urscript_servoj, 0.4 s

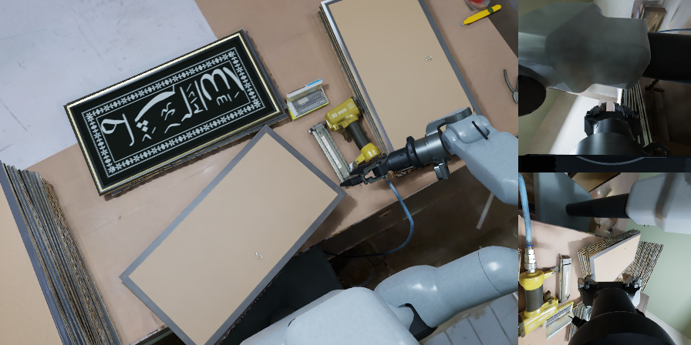R joints -60 -42 -17 109 -65 26 63, 306 -299 184, 20 79 -58, -24 61 75, 89. L joints -18 44 151 -121 82 5 -76, 54 160 133, 80 -58 13, -1 -23 -97, 23. Camera 178 29 1363, 21 -11 -97, -47 -88 0
servoj([-1.0392, -0.7413, -0.2896, 1.9045, -1.1394, 0.4594, 1.1014]) # right
rq_move(0) # right
servoj([-0.3158, 0.7683, 2.6348, -2.1176, 1.4284, 0.0788, -1.3295]) # left
rq_move(189) # left

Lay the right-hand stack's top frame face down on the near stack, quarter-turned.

servoj([-1.0323, -0.7668, -0.2958, 1.8991, -1.1442, 0.4734, 1.1118]) # right
rq_move(186) # left
